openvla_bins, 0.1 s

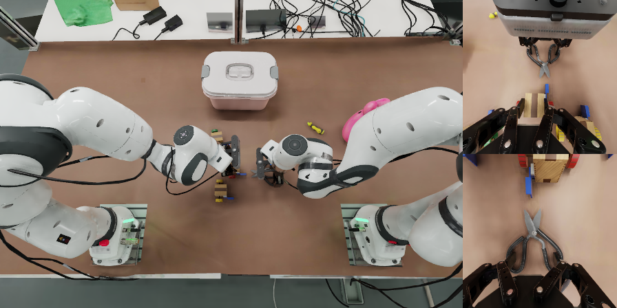R 191 84 951, 1 32 95, -1 -95 32, 82. L 9 49 913, 44 29 85, 1 94 -33, 43. Camera 932, -1 -32 -95

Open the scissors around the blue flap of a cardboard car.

128 128 128 128 128 128 251 130 128 127 128 128 128 12
